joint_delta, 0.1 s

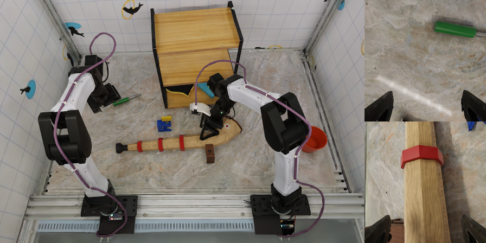R joints 29 115 83 -61 -39 -53, 265 -40 82, -33 52 -79, 91 -4 -40, 72. L joints 3 102 83 -59 -1 -29, 372 334 120, 19 4 -98, 54 -84 8, 69. Camera -179 5 951, 49 3 -87, 0 -100 -4

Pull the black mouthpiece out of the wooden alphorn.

R499497499503501500501 L513436461522508666501
